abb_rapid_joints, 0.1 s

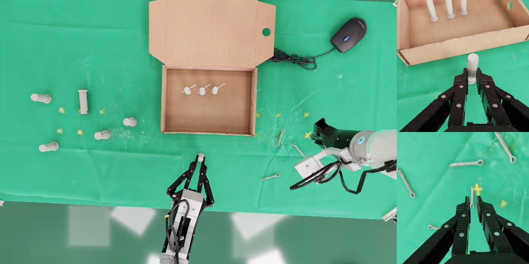R joints 89 -64 -73 44 -110 -69 -22, 408 -294 46, 0 1 -100, 79 61 1, 11. L joints -23 79 67 -75 70 -47 -5, 346 6 45, 78 -21 -59, -26 -97 -1, 13. Camera 455 -1 871, -4 1 -100, 1 -100 -1
T_ROB_R: MoveAbsJ [89.0,-63.7,-72.5,43.9,-109.7,-69.2,-21.9], vmax, fine, tool0;
T_ROB_R: g_MoveTo 10.8;
T_ROB_L: MoveAbsJ [-23.3,79.2,67.3,-75.4,70.1,-47.3,-4.6], vmax, fine, tool0;
T_ROB_L: g_MoveTo 12.5;

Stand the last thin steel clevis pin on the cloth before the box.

T_ROB_R: g_MoveTo 9.9;
T_ROB_L: MoveAbsJ [-23.8,80.9,67.1,-73.0,70.2,-47.1,-6.1], vmax, fine, tool0;
T_ROB_L: g_MoveTo 0.0;
